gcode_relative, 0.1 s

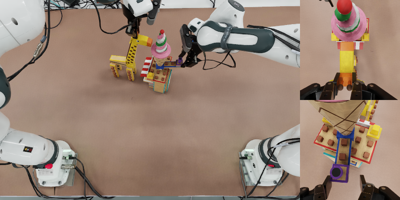R 428 -128 213, -6 40 -91, 99 12 -2, 57. L 447 90 399, 0 1 -100, -96 27 0, 26. Camera -89 23 1038, 35 1 -94, 0 -100 -1

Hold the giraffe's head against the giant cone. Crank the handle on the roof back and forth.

T1 G91 G1 X4.2 Y1.4 Z-0.1 A-0.1 B0.1 C2.1 S56.0
T2 G91 G1 X0.0 Y0.0 Z0.0 A0.0 B0.0 C0.0 S0.0
